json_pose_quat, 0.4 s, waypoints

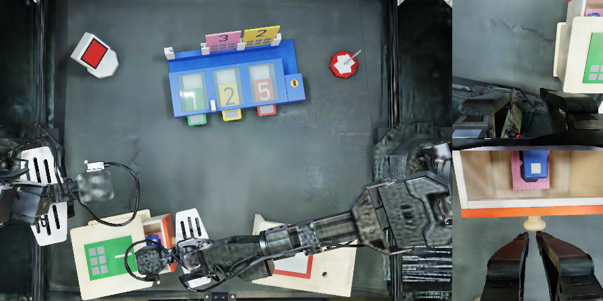R -166 75 56, -6 29 -96, 98 18 0, 8. L -46 283 205, -1 0 -100, -98 -20 0, 29. Camera -1 1 853, 5 -2 -100, 0 -100 2
{"right": {"position": [-0.166, 0.075, 0.056], "rotation": [0.114, -0.632, -0.761, -0.093], "gripper": 0.008}, "left": {"position": [-0.046, 0.283, 0.205], "rotation": [0.001, 0.775, -0.632, -0.003], "gripper": 0.029}}

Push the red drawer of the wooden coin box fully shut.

{"right": {"position": [-0.169, 0.109, 0.056], "rotation": [0.112, -0.635, -0.758, -0.093], "gripper": 0.009}, "left": {"position": [-0.047, 0.283, 0.205], "rotation": [0.000, 0.774, -0.633, -0.003], "gripper": 0.030}}
